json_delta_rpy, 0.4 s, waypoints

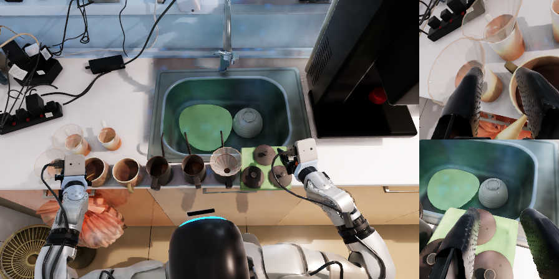R 287 -253 159, 87 11 -48, 12 -99 -1, 39. L 343 386 123, 81 35 -48, 10 -87 -48, 30. Camera 11 -5 862, 44 -4 -90, -14 -99 -3

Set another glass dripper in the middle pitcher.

{"right": {"position": {"x": -0.1, "y": 0.1, "z": -0.2}, "rotation": {"roll": 0.0, "pitch": 0.1, "yaw": 0.0}}, "left": {"position": {"x": -1.3, "y": 19.2, "z": 3.1}, "rotation": {"roll": 1.4, "pitch": 0.4, "yaw": 3.2}, "grip": 0.40}}
